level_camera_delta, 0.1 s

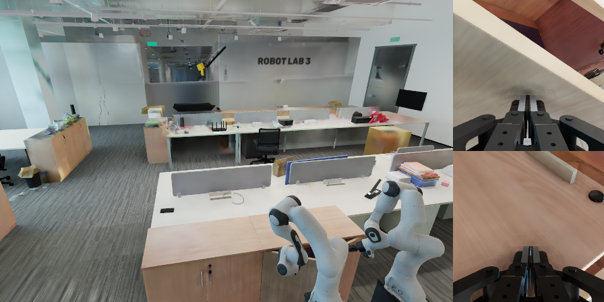R 924 1386 1391, -71 63 32, -70 -60 -39, 1. L 550 1396 1275, 61 51 60, 72 -67 -17, 1. Camera 1750, 0 37 93, 100 0 0

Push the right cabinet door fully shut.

R485510527491514502499 L509500553492486490499
